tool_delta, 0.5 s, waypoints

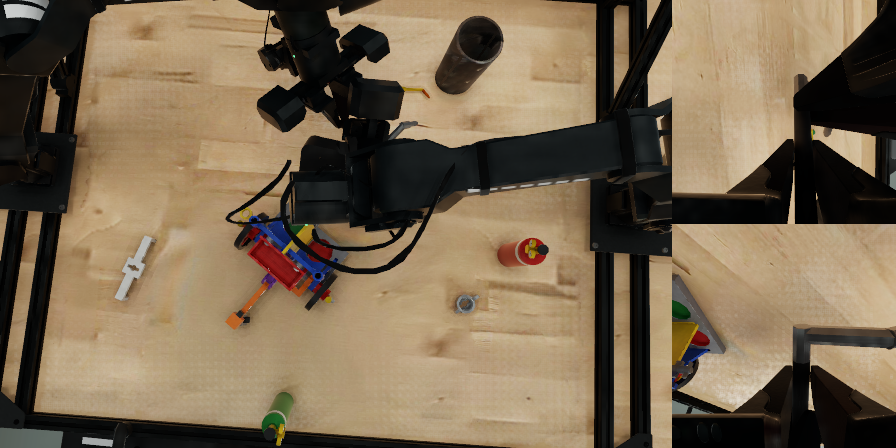R 5 649 230, 28 83 -49, 74 14 66, 10. L 27 640 207, -15 74 65, 13 -64 76, 9. Camera 756, 0 99 12, 100 0 0

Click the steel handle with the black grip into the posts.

R500500500500500500512 L500499500500500500491
